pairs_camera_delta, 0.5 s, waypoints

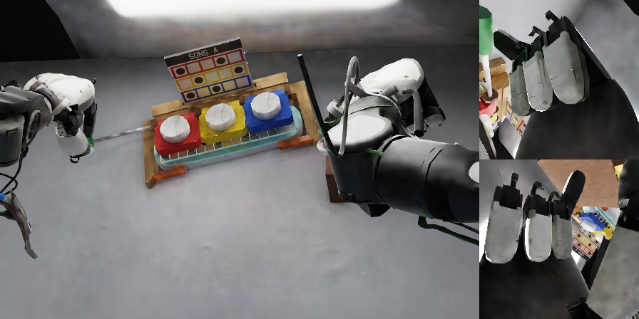R 197 1 715, -4 58 82, -14 81 -57, 39, tips 38 107 70, 42 41 77, 22 76 5, 36 77 -8, 48 76 -26. L -253 -28 963, 59 48 65, -4 -78 62, 14, tips 37 -87 63, 37 -44 65, 23 -70 6, 37 -68 -8, 51 -65 -21. Camera 719, -22 -59 -77

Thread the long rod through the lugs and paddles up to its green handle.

R: position x=+0 y=+0 z=+0 rotation rx=+0.0 ry=+0.1 rz=+0.0 grip=+6 thumb thumb_x=+0 thumb_y=-1 thumb_z=+0 index index_x=+0 index_y=+0 index_z=+0 little little_x=+0 little_y=+0 little_z=+0 | L: position x=+30 y=-6 z=-4 rotation rx=-0.2 ry=+1.3 rz=-0.9 grip=-7 thumb thumb_x=+0 thumb_y=+0 thumb_z=+0 index index_x=+0 index_y=+0 index_z=+0
